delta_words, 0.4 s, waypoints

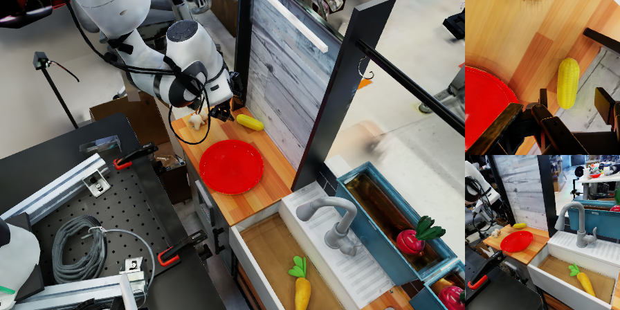R 7 779 683, 33 93 18, 43 -31 85, 54. Camera 972, 0 83 56, 100 0 0

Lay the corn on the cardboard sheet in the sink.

R right 25 down 70 away 14 tipaway 0 open 1
